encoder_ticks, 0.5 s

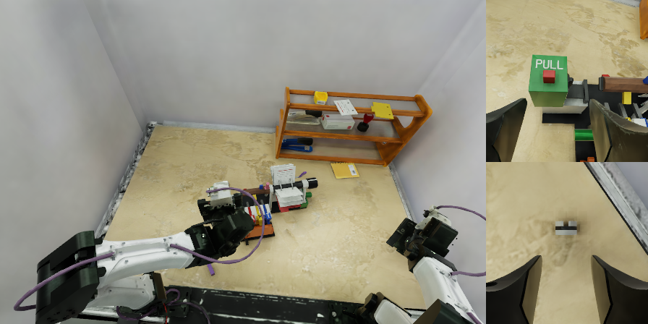R joints -31 61 24 -8 2 1, 223 -458 58, 57 -42 -71, -59 -81 0, 55. L joints -60 73 35 0 -66 -40, 271 136 151, 94 20 -26, 23 -97 10, 71. Camera -83 53 819, 62 4 -79, 8 -100 2
1695,2740,2318,1960,2066,2059,55,1364,2879,2448,2051,1300,1593,71

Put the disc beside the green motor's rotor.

1695,2740,2318,1960,2066,2059,55,1344,2872,2456,1965,1269,1561,70
